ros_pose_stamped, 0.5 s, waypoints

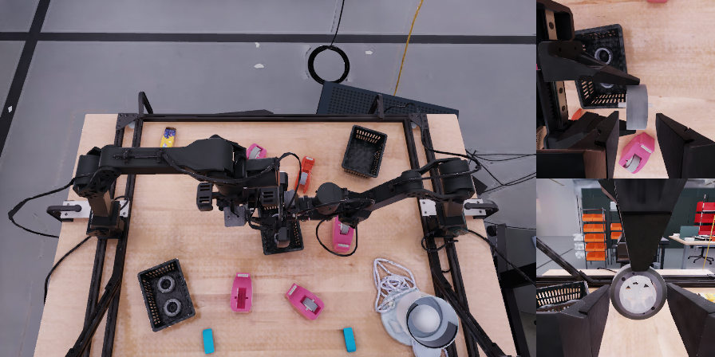R 0 74 180, 0 100 0, 100 0 1, 42. L 1 90 214, 0 -17 -98, -1 98 -17, 28. Camera -302 61 1060, 40 -3 -92, -1 -100 3
right_pose: {position: {x: -0.0001, y: 0.0737, z: 0.1802}, orientation: {x: -0.498, y: -0.502, z: -0.502, w: 0.497}}
right_gripper: {position: 0.0416}
left_pose: {position: {x: 0.0007, y: 0.0901, z: 0.2135}, orientation: {x: -0.005, y: 0.996, z: -0.088, w: 0.001}}
left_gripper: {position: 0.0280}

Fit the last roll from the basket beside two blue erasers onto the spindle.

right_pose: {position: {x: -0.0002, y: 0.0736, z: 0.1802}, orientation: {x: -0.498, y: -0.502, z: -0.503, w: 0.497}}
right_gripper: {position: 0.0000}
left_pose: {position: {x: 0.0005, y: 0.0878, z: 0.1995}, orientation: {x: 0.000, y: 0.996, z: -0.087, w: 0.000}}
left_gripper: {position: 0.0284}
